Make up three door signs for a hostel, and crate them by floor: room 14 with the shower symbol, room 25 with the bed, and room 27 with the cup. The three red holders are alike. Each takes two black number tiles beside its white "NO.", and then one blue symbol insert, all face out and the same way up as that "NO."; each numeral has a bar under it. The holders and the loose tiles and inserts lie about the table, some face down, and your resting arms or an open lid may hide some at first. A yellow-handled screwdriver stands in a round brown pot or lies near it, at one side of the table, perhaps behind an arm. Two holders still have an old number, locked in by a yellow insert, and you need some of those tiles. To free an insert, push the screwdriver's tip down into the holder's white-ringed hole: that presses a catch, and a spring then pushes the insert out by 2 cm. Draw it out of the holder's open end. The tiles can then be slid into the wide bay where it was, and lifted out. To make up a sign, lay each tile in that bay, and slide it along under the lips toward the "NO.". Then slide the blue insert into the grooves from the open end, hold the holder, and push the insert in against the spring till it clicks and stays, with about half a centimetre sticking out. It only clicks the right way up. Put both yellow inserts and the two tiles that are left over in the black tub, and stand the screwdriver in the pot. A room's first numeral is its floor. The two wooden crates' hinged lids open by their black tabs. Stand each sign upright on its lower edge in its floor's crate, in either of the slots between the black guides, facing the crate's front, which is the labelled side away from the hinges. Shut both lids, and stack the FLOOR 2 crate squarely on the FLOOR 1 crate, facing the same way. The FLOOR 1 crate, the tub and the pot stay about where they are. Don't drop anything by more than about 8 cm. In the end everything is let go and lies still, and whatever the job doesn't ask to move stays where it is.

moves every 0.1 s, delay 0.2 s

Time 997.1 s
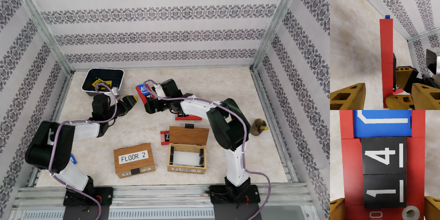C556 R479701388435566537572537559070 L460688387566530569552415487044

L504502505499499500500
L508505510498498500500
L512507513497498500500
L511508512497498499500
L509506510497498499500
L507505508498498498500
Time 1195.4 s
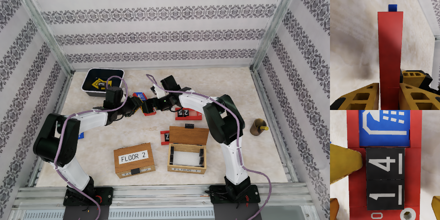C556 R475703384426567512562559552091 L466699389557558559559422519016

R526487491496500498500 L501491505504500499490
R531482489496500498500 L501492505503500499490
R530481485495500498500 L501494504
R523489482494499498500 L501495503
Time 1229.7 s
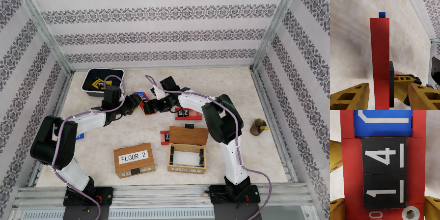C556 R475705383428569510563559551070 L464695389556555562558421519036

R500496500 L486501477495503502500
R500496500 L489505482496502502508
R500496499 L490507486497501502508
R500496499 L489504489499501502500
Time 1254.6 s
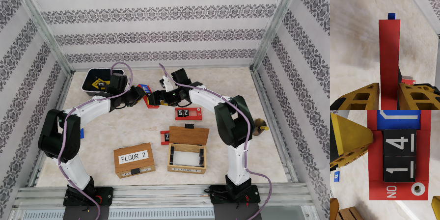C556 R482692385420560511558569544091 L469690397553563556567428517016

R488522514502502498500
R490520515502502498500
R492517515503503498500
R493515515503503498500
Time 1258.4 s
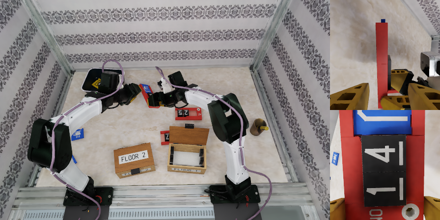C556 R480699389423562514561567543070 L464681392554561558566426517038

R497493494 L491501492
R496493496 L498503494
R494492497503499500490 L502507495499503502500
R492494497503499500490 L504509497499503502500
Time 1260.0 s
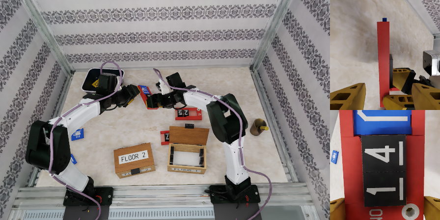C556 R478700388423562514561566544070 L462683391554562557567427516044

R500497500 L499502499
R500497500 L499502500
R500497500
R500497500
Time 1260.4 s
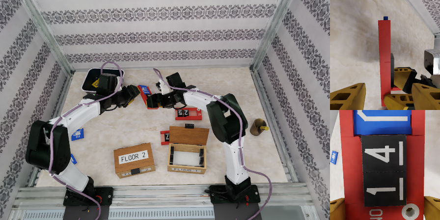C556 R478700388423562514561566544070 L462683390554562557567428516044

R500497500
R500497500
R500497500 L504504505
R500497500 L509508509500499499500
R500497500 L512512512499500499500
R500498500 L513510512
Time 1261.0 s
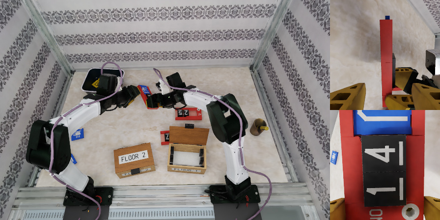C556 R478700388423562514561566544070 L463685391554563556567428516044

L511504512
L509497513502498498500
L507492512502498498500
L506492512502497498500
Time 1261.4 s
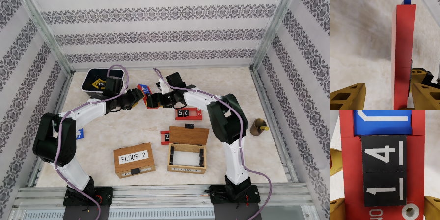C556 R478699388423562514561566544070 L466692392555565553568429517044

L507491513502497498500
L508492514502498498500
R499499498 L509493514502498498500
R498499497 L508493512502498498500
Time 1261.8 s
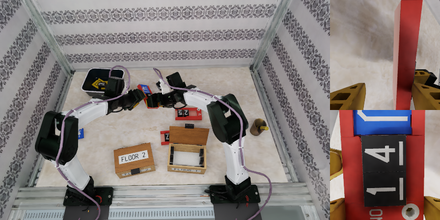C556 R479700388424563516563565544070 L467694393555565552568429517044

R497498495499497502490 L507493510502498498500
R495498494499497502490 L505492510501498498500
R495498494499497502490 L505492509501497498500
R495498494499497502490 L505492509501497498500
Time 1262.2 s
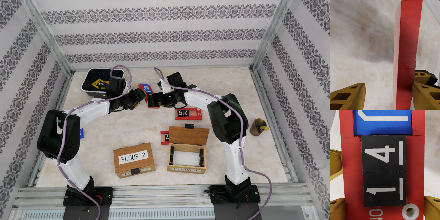C556 R480700389424563517563564543070 L468694394555565552568429517044

R495498494499497502490 L505492509501498498500
R495498494499497502490 L504493508
R495498494500496502490 L503494505
R496499496 L501495503
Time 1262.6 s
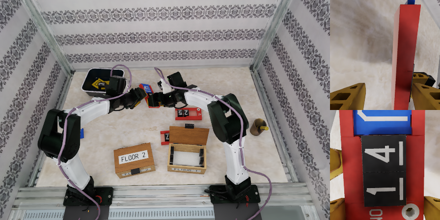C556 R480699389423562516562566542070 L469694395555564553567428518044

R505502506502502498490 L497495501
R512504513502506497490 L497495501
R511504513502506497490 L497496501
R510504512502506497490 L497496501
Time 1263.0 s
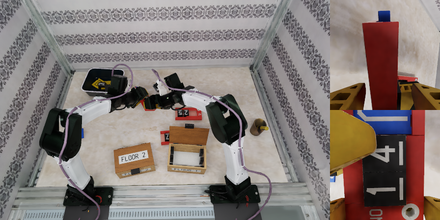C556 R475698384420560509556568546070 L470693396555564553567428518044

R509504510501505497490 L497496501
R506503507501504497490 L499496500
R502502503 L500497499
L500497499
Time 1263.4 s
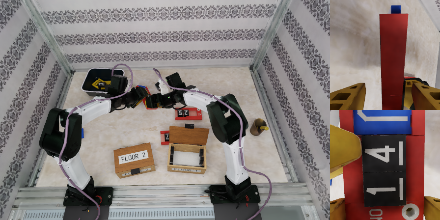C556 R478699387422561513560566545070 L470693396555564553567428518044

L499497499
R499499498 L499497499
R499499498 L500497499
L500497499
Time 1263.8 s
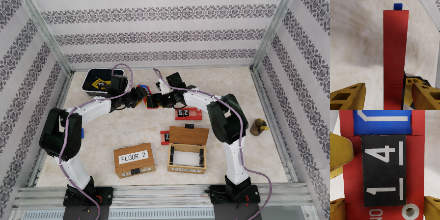C556 R478699388423562515561565545070 L470693396555564553567428518044

L500497499
L500498499
L500498499
hold
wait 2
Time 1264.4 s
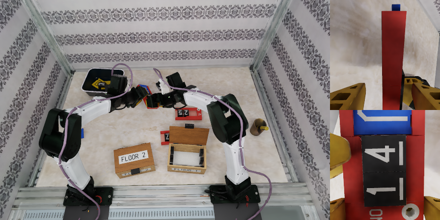C556 R478699388423562515561565545070 L470692396555564554567427517044

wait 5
L496499502500499501500
L493496504
L493496504
L494496504
L496497503
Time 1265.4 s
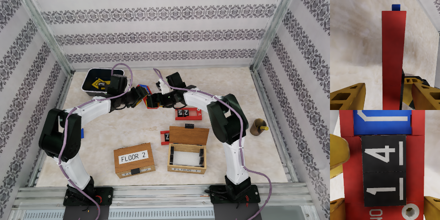C556 R478699388423562515561566544070 L469692396555564554567428518044

L498498501
L498497502
L498497502
L498497502
L498498501
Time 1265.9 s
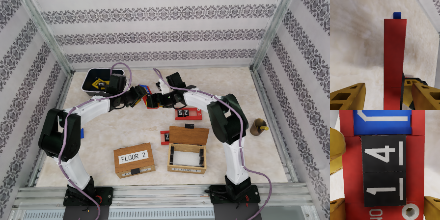C556 R478699388423562515561566544070 L468692396555564554567428518044

hold
hold
hold
hold
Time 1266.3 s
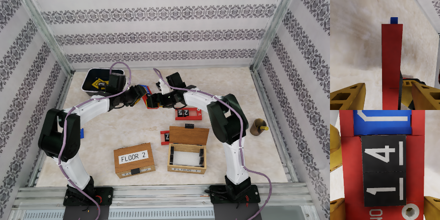C556 R478699387423562515561566544070 L468691397555564554567428518044

L500500500500500500464
L500501500500500500464
L500501500500500500481
L500501500500499500493
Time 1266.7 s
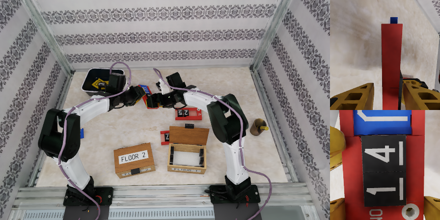C556 R478699387423562514561566544070 L468691397555564554567428517016

L500501500500499500493
L500501500500499500493
hold
hold
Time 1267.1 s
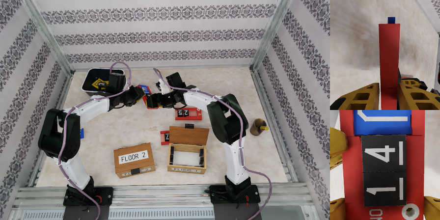C556 R478699387423562514561566544070 L468691397555564554567428517016

R500500500500500501522
R500500500500500501522
R499501500500500500515
R500505500 L502500499
R501509500 L503499499
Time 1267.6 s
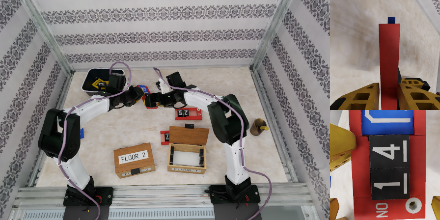C556 R478697387422561515560566545091 L467691397553565555568429518016

R501509501 L502499499
R509506498497500498500 L502499499
R517503495496499498500 L502499499
R525495491496499498500 L502499500
R530490489496499498500 L502498500
R529485487497498498500 L502497501
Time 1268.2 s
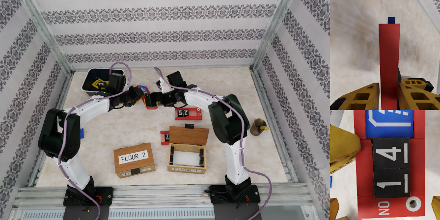C556 R480697388422561514560566545091 L467692397552565555568429519016

R521488486497497498500 L503497500
R517494489496498498500 L502497500
R514499492495499499500 L502498500
R513501494495500499500 L501498500
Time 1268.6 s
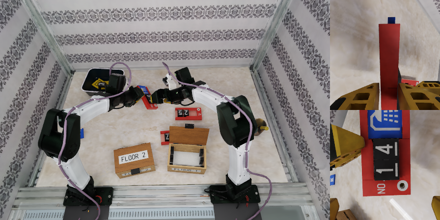C556 R487690387422560515560566545091 L467692397553565555568429519016

R507502494496500499500 L501498500
R501503493497499499500
R497505492497498499500
R495506493498498499500
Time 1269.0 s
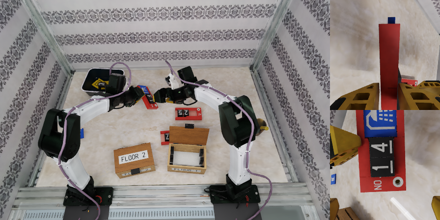C556 R489691388422560515560567543091 L467692397554564555567428518016

R493508493498498499500
R493508493498498499500
R494508494498499499500
R496508495
R497508496
R497508496
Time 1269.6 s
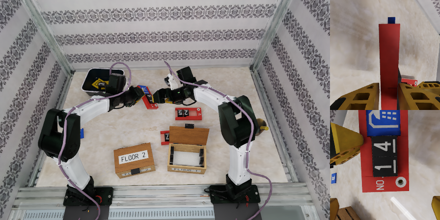C556 R488690387422560515560567544091 L468692397554564555567428518016

R497508496498499498500
R498508496
R499508497
R501508498
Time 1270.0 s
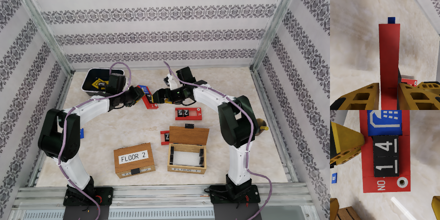C556 R487690387421560514559567544091 L468691397554564555567428518016

R502508499
R502508499
R502508499
R502508499
R502507499
R502507499
R501506499
R501504500
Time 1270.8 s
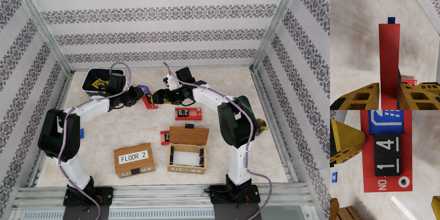C556 R487691386422561513560567544091 L468691397554564555567428518016

hold
hold
hold
hold
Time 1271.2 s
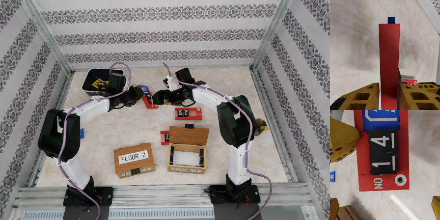C556 R487693386422562513560567543091 L468691397554564555567428518016

R493502504501500501500
R486505507502500502500
R481508507502500502500
R479505508504500503500
R480499510505500504500
R483494512505501504500
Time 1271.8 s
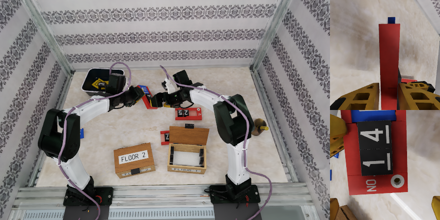C556 R484699385424564510561567542091 L468691397554564555567428518016

R487492513505501504500
R488491512505501504500
R487488512505501504500
R485488512505501504500
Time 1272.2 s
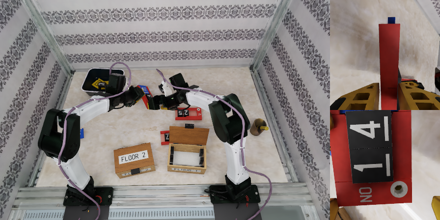C556 R482702385424564509561567543091 L468691397554564555567428518016

R485490512505501504500
R486489513505501504500
R488486513505501505500
R490483513505502505500
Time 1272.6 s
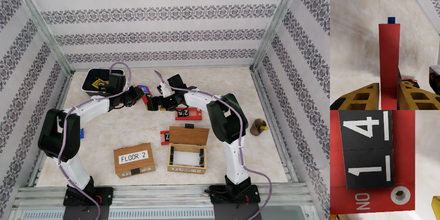C556 R480704384424564508561567543091 L468691397554564555567428518016

R491483513505502505500
R492483513505501505500
R492483512505501504500
R493485511505501504500
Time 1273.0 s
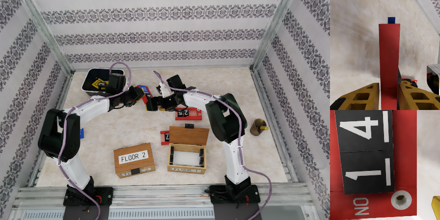C556 R479703385423564509561567542091 L468691397554564555567428518016

R495490507503501503500
R498495503
R499498500
hold
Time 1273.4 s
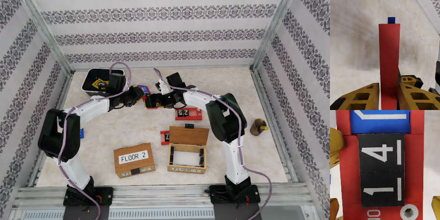C556 R478700388422561512559567544091 L468691397554564555567428518016

hold
R500499499500499500469
R500499499500500500469
R500499499500500500483
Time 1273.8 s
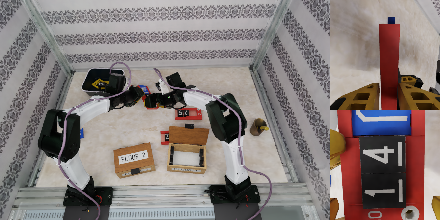C556 R478700388421561512559568544076 L468691397554564555567428518016

R500500500500500500490
R500500500500500500490
R500499500500500500490
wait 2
L500500500500500500522
L500500500500500500522
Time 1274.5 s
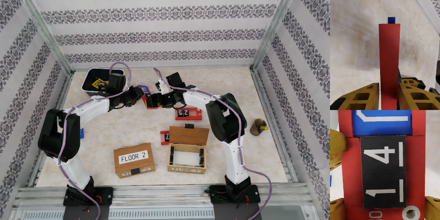C556 R477700388421560512559568544070 L468691397554564555567428518016

L500501500500500501515
L500504499
L500507499
L499507499
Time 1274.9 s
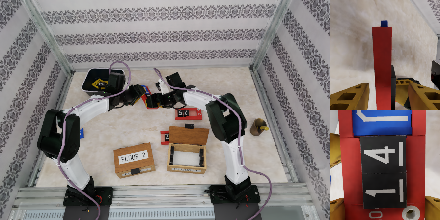C556 R478700388421561512559567544070 L468690397554563556567428517036

L494504492497501501500
L490502485495501502500
R507495500 L484493478496501502500
R513491500 L479488474496501502500
R517488500501500500490 L478490474497501502500
R515487500 L483504477495502503500
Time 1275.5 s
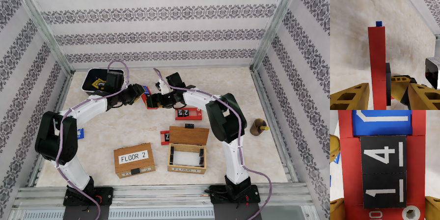C556 R478701387422561512560568543070 L465683395554561558566427516036

R507488500503500501490 L488514479494502503508
R498488499504500501490 L490519482494501503508
R493489499504500501490 L490516483496501502500
R494490500505501501490 L492513486497501502500
